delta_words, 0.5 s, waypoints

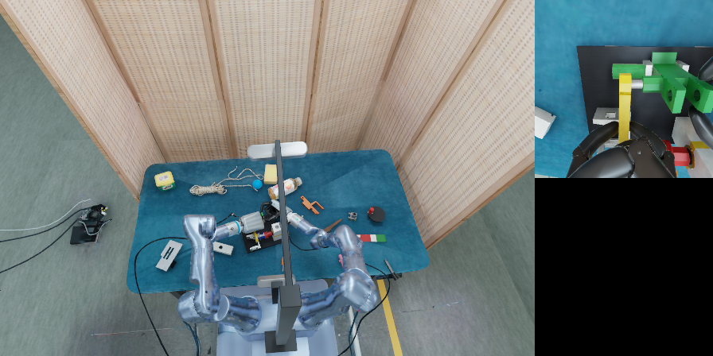R -40 1325 642, -95 0 -30, -30 -1 95, 24, tips -31 99 111, -51 117 133, -52 87 95, -55 85 65, -70 83 53. L -82 1344 581, 2 100 -8, 95 1 31, 9, tips 18 102 108, 43 108 134, 38 76 82, 48 74 63, 62 70 51. Camera 1406, -1 84 54, 100 1 0

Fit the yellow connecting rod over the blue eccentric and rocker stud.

R right 0 tipaway 0 close 3t500500500i500500500 L right 6 away 2 tipaway 0 close 9t500500501i500500500l500500500
